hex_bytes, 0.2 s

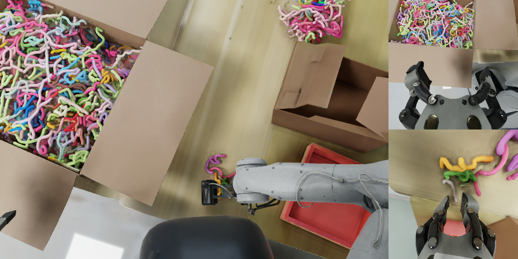R 140 1241 101, 0 100 0, -4 0 100, 27. L -452 929 51, 27 60 75, 94 -2 -33, 121. Camera 1259, 0 98 22, 100 0 0

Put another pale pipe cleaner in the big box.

7FC80586C8067FC801CC7800800800800800800000
